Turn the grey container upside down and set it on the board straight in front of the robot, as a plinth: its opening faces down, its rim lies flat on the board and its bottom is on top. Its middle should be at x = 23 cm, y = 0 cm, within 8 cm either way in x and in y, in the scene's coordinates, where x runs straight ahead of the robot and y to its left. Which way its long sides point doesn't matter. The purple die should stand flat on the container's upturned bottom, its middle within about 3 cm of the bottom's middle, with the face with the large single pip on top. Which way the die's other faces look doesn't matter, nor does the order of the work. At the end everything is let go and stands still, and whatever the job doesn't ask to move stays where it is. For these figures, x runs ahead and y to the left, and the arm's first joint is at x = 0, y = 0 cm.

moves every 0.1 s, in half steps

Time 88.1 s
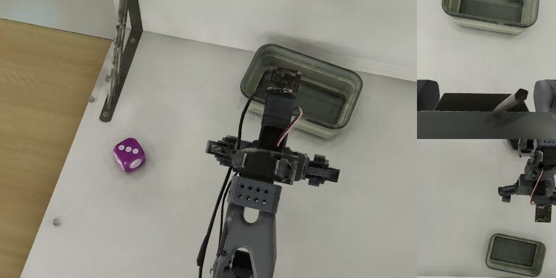C561 R519687345515586549597498475099

R503500505504514507495
R507498513509530514495
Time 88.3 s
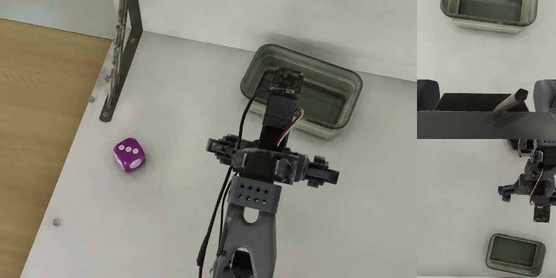C561 R520687345515585550595501470098

R518496525519558529484
R526496533526580541485
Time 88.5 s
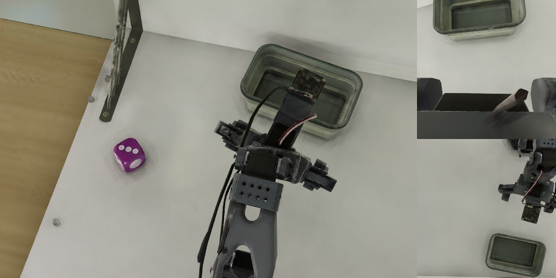C561 R521687348517583553584516448093

R531500536527590549475
R532496540532594552479
